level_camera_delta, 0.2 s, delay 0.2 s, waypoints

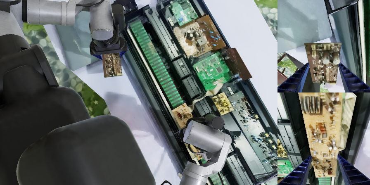R 191 1149 69, 3 99 12, -89 8 -44, 62. L -106 1130 337, 2 100 -10, 99 -1 13, 69. Camera 1227, 0 99 17, 100 0 0

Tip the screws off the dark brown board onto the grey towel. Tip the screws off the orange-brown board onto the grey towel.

R498512504500500500465 L406502568500506501460
